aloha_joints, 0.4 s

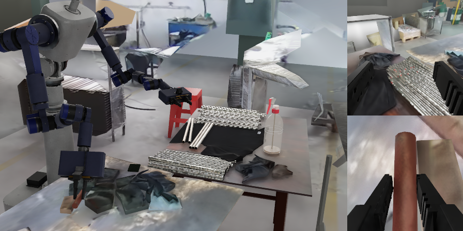R joints -47 76 132 -93 -18 83 30, 570 -798 139, 13 -56 -82, -97 -22 0, 20. L joints 28 96 -41 -65 -18 10 -2, 724 -23 233, 69 -71 -13, -72 -70 0, 52. Base. Camera 1211 -1815 850, -27 90 -34, 96 29 0
[0.489, 1.672, -0.723, -1.143, -0.323, 0.173, -0.039, 0.63, -0.815, 1.333, 2.306, -1.629, -0.322, 1.452, 0.531, 0.24, 0.000, 0.000, 0.000]

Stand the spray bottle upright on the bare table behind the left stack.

[0.489, 1.672, -0.723, -1.143, -0.323, 0.173, -0.039, 0.61, -0.815, 1.333, 2.306, -1.629, -0.321, 1.452, 0.531, 0.00, 0.019, 0.002, 0.006]
